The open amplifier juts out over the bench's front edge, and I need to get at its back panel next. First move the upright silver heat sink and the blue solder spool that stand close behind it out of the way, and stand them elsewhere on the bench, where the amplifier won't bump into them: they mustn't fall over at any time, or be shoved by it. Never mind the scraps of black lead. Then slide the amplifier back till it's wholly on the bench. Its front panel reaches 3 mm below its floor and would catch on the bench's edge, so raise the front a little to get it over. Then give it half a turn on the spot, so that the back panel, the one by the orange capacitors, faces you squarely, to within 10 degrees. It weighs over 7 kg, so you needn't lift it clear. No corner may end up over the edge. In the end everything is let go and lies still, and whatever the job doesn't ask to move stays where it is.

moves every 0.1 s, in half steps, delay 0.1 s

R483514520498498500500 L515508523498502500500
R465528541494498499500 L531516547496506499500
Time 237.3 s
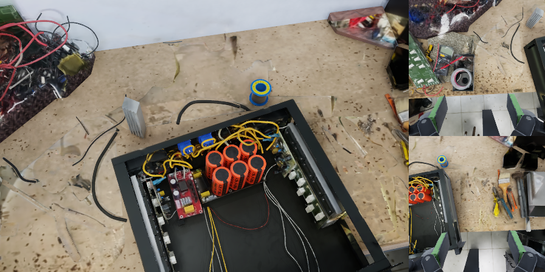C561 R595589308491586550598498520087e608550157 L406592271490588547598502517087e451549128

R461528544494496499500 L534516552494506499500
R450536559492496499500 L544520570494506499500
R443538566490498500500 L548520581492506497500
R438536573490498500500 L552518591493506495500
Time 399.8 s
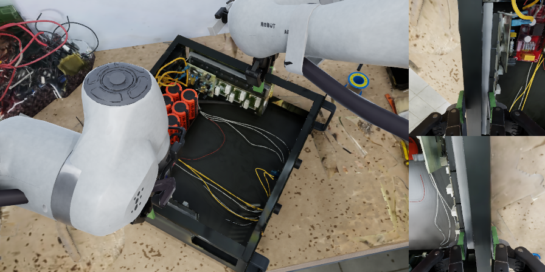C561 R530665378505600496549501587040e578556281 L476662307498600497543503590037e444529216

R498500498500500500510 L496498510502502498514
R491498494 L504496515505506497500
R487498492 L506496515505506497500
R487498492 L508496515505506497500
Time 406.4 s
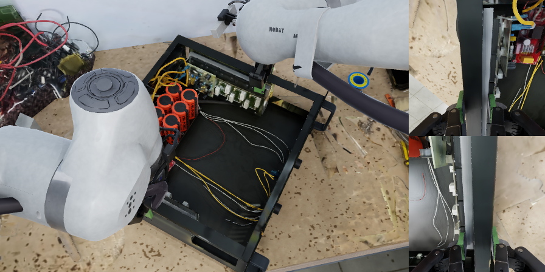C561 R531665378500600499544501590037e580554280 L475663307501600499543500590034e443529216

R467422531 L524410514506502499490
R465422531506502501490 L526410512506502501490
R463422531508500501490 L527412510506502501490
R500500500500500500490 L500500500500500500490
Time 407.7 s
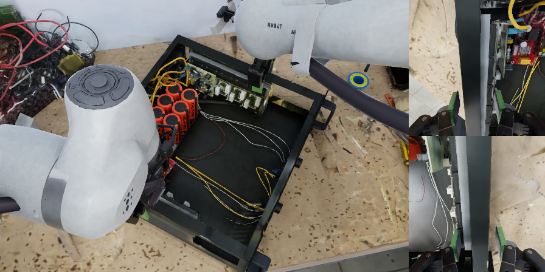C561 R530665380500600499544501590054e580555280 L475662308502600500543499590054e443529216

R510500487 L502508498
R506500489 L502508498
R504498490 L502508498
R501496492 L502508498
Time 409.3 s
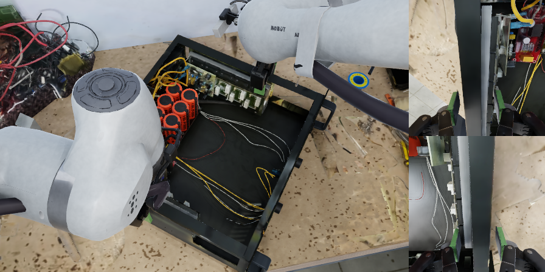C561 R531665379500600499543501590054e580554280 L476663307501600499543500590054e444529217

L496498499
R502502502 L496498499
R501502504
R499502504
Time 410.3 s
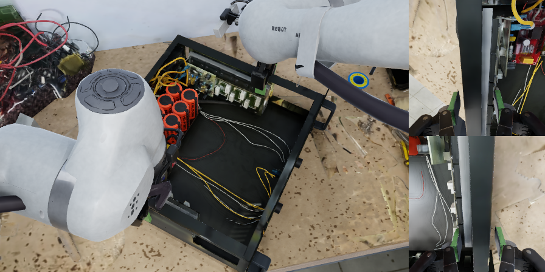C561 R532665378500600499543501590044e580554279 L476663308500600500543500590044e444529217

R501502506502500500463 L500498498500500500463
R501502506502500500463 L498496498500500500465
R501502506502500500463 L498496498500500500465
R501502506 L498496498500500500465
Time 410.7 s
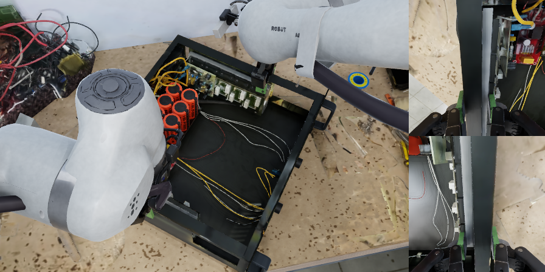C561 R531665378500600499543501590037e580554279 L476663307500600500543500590034e444529217

R501502506
R501502506
R501502506
R501502506
R501502506
R501502506
R501502506
R501502506
R501502506
R501502506
R501502506
R501502506
R501502506
R501502506
R501502506
R501502506
R501502506
R501494506 L500490500
R499488506 L500484502502500498490
R499480508 L501476506
R498472510502500498490 L501470508
R494464513 L503464509
R490456515 L505458509
R487448516 L509450509
R483442520 L511444510
R478434521 L513438510505500497490
R474426522504500499490 L515432510
R472418526 L517424511
R467410527506500499490 L520418511
R463410529506500499490 L521418509
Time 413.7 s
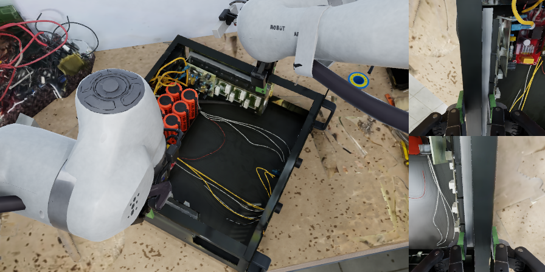C561 R531665378501600498543501590037e580554280 L476663307500600500543500590034e444529216

R461412528506502499490 L523420508
R459414528508502501490 L525422506
R500500500500500500490 L500500500500500500490
hold
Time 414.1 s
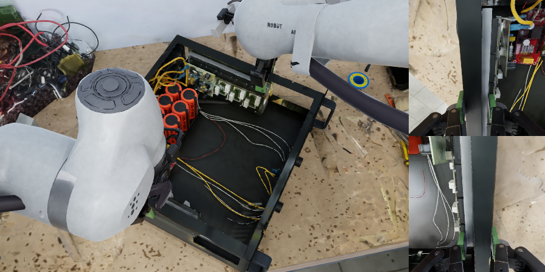C561 R531665378502600497543501591037e579555280 L476663307500600500543500590034e444529216

L493496507
R498494502 L485494516
R498494502 L485494516
R498494502500500500517 L485494516500500500519
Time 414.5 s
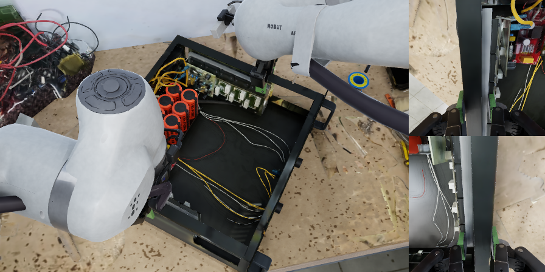C561 R531665378502600497543502591037e579555280 L476663307500600500543500590034e444529216

R498494502500500500517 L485494516500500500519
R498494502500500500517 L485494516500500500519
R498496500500500500510 L489496517500500500513
R497496495 L499506516
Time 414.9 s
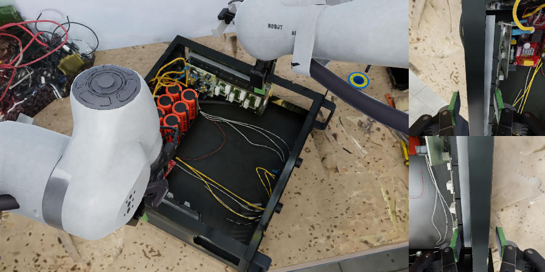C561 R531665379502600498543501590054e580555280 L474660307499600499542501591053e443528215

R497496493 L506518513
R497496493 L508522511
R497496493 L508520511
R497496493 L508518513
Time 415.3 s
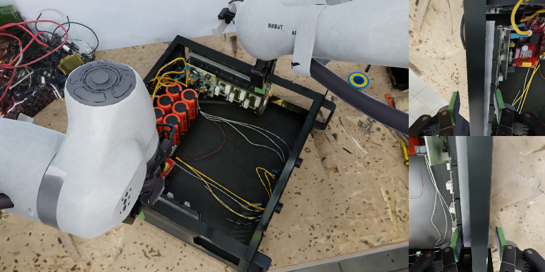C561 R531665379502600498542501591053e579555280 L473660307499600499542501591053e443528215

R497496493 L508512515
R499498494 L506508513
R496500499502500502500 L507502505
R493502505505502505500 L509498495502498498500
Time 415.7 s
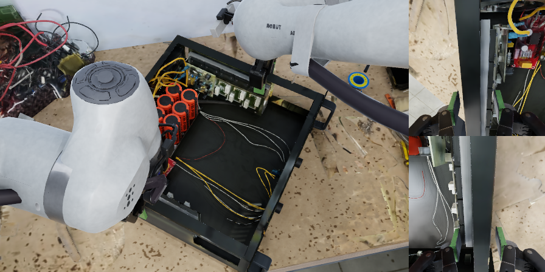C561 R531665379502600498542501591053e579555280 L474662309499600499543501590053e443529217

R495502507505502505500 L507496493
R495502505503502505500 L505494493
R498504500 L501496492
R498504500 L501496492
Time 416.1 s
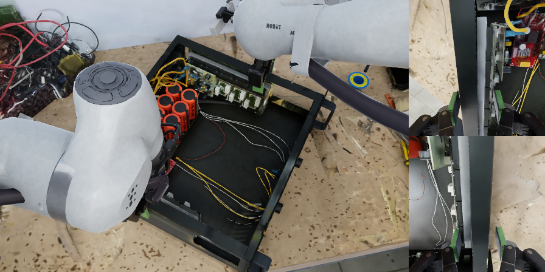C561 R530664380502600499542500591053e579555280 L475663309500600499544501590053e443530218

R498504500 L501496492
R498504500 L501496492
R498504498 L499496492
R499506496 L499496492
R501504496 L499496492
R501502496 L499494492
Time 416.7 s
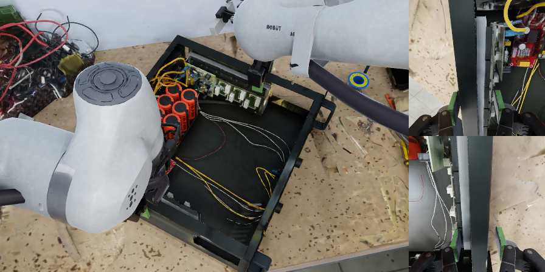C561 R530665380501600500542499591053e579555280 L475663309500600499544501590053e443529218

L499494492
L499492494
L501492494
L501494496
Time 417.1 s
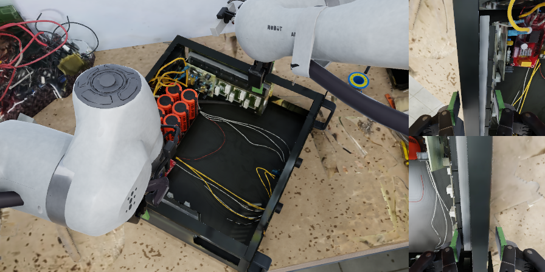C561 R530665380500600500543500590053e579555280 L475662309500600500543501590053e443529217

hold
hold
hold
hold
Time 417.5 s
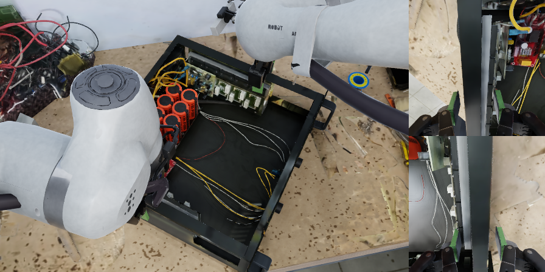C561 R530665379500600500543500590053e580555280 L475662308500600500542500591053e443529216

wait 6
R498502498 L504504499
R498504498 L509508493
R498506498 L514510490500502500500
R498506498 L514510490
R498504500 L511508494
L507506497
L504504501
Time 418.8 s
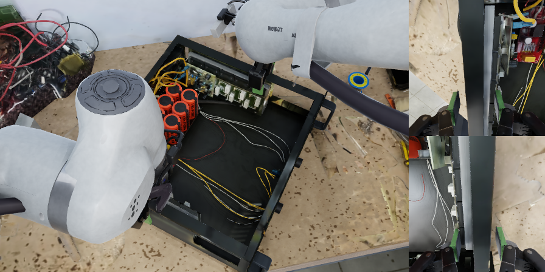C561 R530665379500600499543500590053e580555280 L476663306500600499543501590053e444529216

L504504501
L504502503
L504502503
L504502501
L504502501
hold
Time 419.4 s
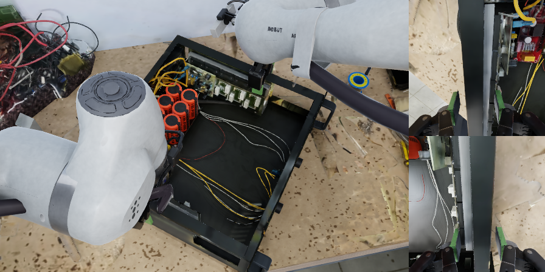C561 R530665379500600500543500590053e580555280 L477663306500600500543500590053e444529216

hold
hold
L498502502
L498502502
hold
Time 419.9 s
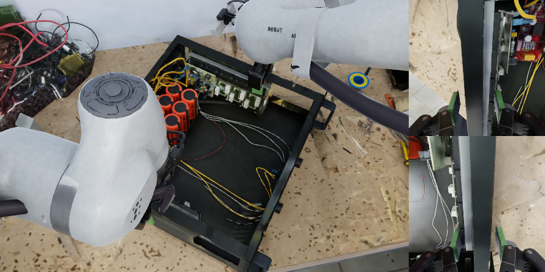C561 R530665379500600500543500590053e580555280 L477663306500600500543500590053e444529216

hold
hold
R500502500500500500460 L500502502500502500460
R500500500500500500460 L500502502500502500460
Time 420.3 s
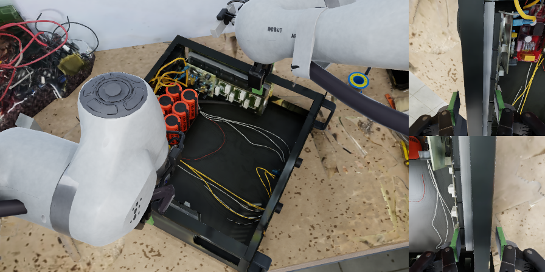C561 R530665379500600500543500590053e580555280 L477663306500600500543500590052e444529216

R500500500500500500460 L498502502500502500460
R502500502500500500463 L498502502500502500463
R502500502500500500463 L498502500500502500466
R502500502500500500463 L498502500500502500466
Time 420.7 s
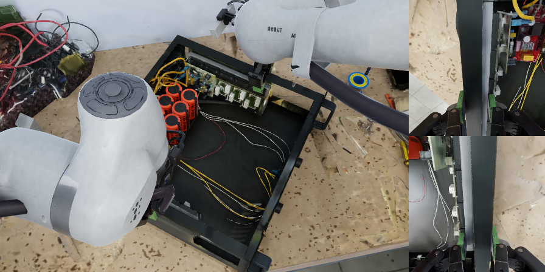C561 R530665379500600500543501590037e580555280 L477663307500600500543500590034e444529216

L498502500500502500466
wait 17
R499494504 L498496502
R499486504 L499490506
R499478506 L499484508
R499470508502500498490 L500476512
R494464511 L502472512
R490456513 L504466513
R488448514 L506460513502500500490
R483440516 L510454514
R479432519 L512448514
R476426521 L514442514
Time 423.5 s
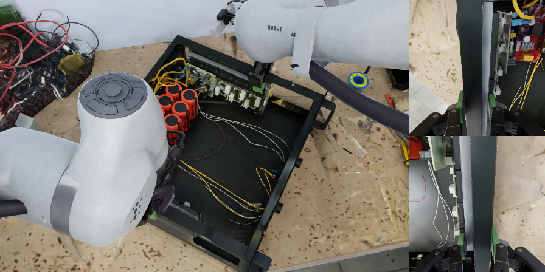C561 R530665379500600499543501590037e580555280 L477663307500600500543500590034e444529216

R472418522 L516436515
R468410525506500499490 L518430515
R466410525508500499490 L520430511
R461410526510500500490 L523430510
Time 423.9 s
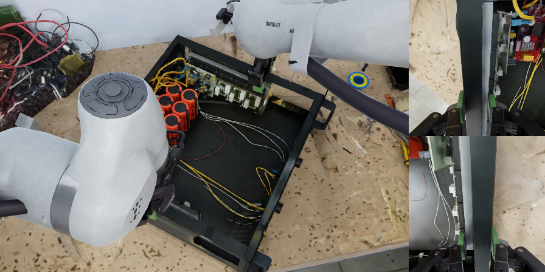C561 R530665379501600497543503590037e579556281 L477663307500600500543500590034e444529216

R459410526510500500490 L523432508
R455410525510500502490 L525432506
R453410527510500502490 L528432504
R449410526510500502490 L528432502
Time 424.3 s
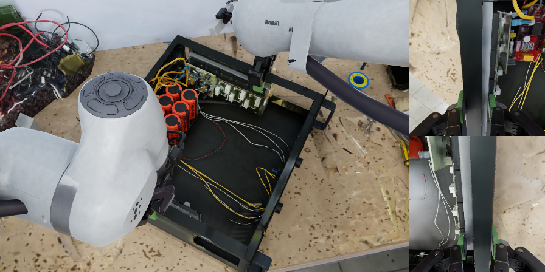C561 R530665379501600496543503590037e579556281 L477663307500600500543500590034e444529216

R449410526512500502490 L528432500
R447410526512498502490 L531432499
R445410526512498502490 L531432499
R445410526512498502490 L531432497
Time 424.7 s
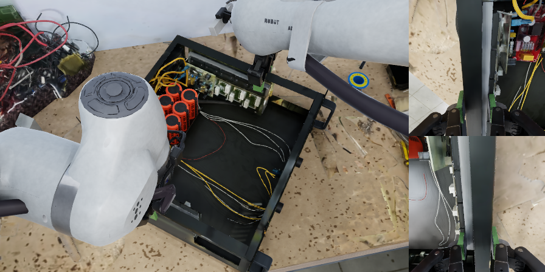C561 R530665379501600495543504590037e579557281 L478663307500600500543500590034e444529216

R443410525512498502490 L531432497
R441410525512500502490 L533432495
R441410525512500502490 L533432493
R439410527512500502490 L533432493
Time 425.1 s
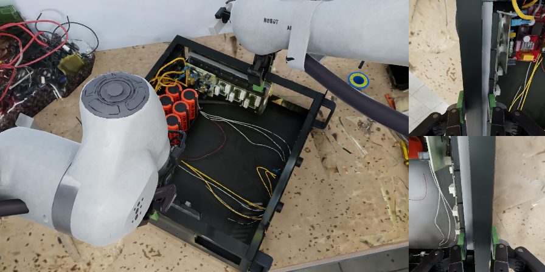C561 R530665379502600495543504590037e579557282 L478663307500600500542500591034e444529216

R437412524512500502490 L534432491
R437412524514500504490 L534432491
R435412524514500504490 L534432489
R433412524514498504490 L536432488
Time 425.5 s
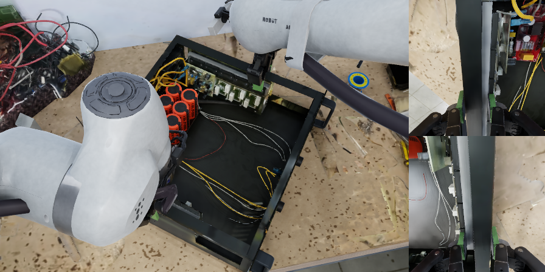C561 R530665379502600495543504590037e579558282 L478663307500600500542500591034e444529216

R433412524514498504490 L536432488
R431412525514496504490 L539432486502498500490
R429412525514496504490 L539432486
R429412525514496504490 L539434484
R427412523514494504490 L539434484502498500490
R427412523514494504490 L539434484
R426412523514494504490 L539434482502496500490
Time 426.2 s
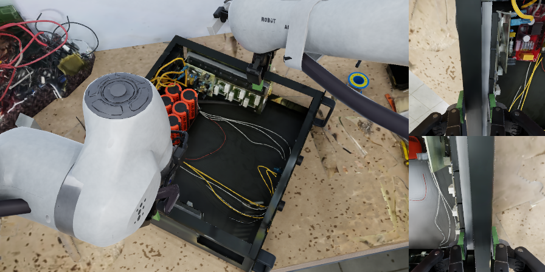C561 R530665380503600495543503590037e578558282 L479663306500600500541500591034e444529216

R426412523513492506490 L539434482
R424412520513492506490 L539434482
R424412520511492506490 L540434480502496500490
R424412518511492506490 L540434480
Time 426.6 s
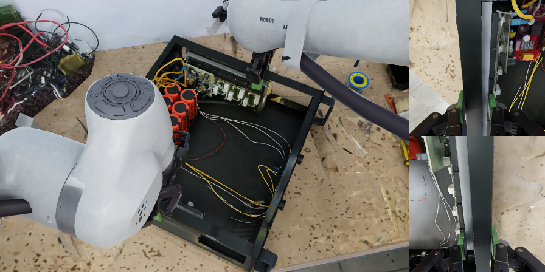C561 R529665380503600495542503591037e578559282 L479663306500600500540500592034e444529216

R422412518511490506490 L540434480502496500490
R422412518511490506490 L540434480502496500490
R423412516511490506490 L538434478502496500490
R500500500500500500490 L500500500500500500490
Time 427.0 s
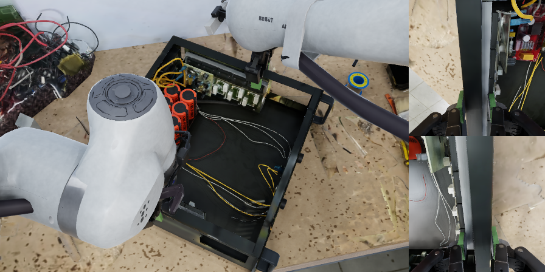C561 R529665381503600495541503591037e578559283 L480663306500600500539500592034e444529216

R500500500
R508500499
R508500499
R508498499500500500517 L500500500500500500520
R508500499500500500517 L500500500500500500520
R508500499500500500517 L500500500500500500520
R506500499500500500511 L500500500500500500513
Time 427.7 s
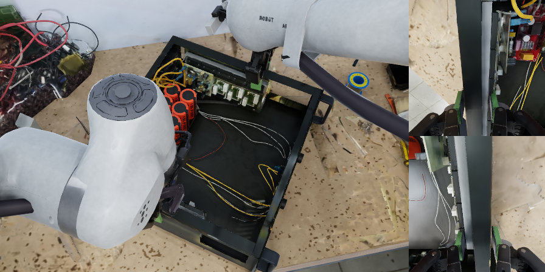C561 R530665381503600495541503591048e578559283 L480663306500600500539500592046e444529216

R499500494
R489500490
R489500490
R491500491
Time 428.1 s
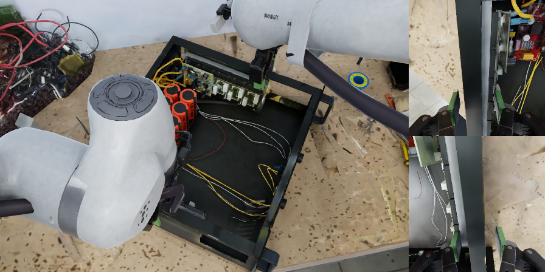C561 R531665382503600495542503591054e579559283 L480663306500600500539500592053e444529216

R495500493
R499498494
R503498496
R504496499
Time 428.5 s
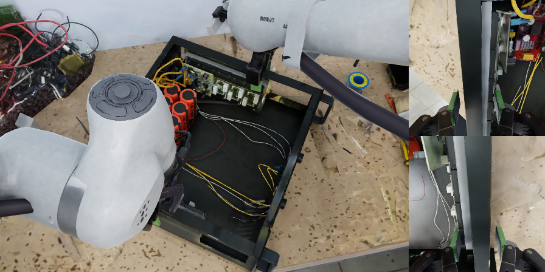C561 R529665381503600495541503591054e578559283 L480663306500600500539500592053e444529216

R506498501506496503500 L498500498
R506500503511494506500 L496500497500498502500
R506500499509494506500
R509498493
R509496493
